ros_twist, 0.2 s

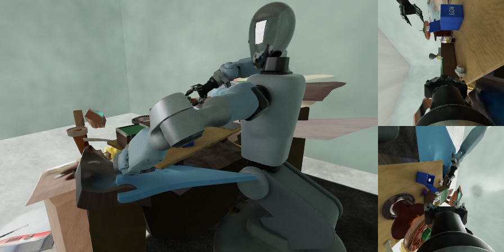R 432 51 843, 45 72 -52, 0 58 81, 75. L 518 332 698, 77 -63 -3, -2 2 -100, 0. Camera -327 901 1052, 63 -72 -29, -75 -66 -1

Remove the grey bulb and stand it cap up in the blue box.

right_twist: {linear: {x: 0.041, y: 0.028, z: 0.046}, angular: {x: -0.65, y: -0.16, z: 0.03}}
right_gripper: {position: 0.075}
left_twist: {linear: {x: 0.000, y: 0.000, z: 0.000}, angular: {x: 0.00, y: 0.00, z: 0.00}}
left_gripper: {position: 0.000}
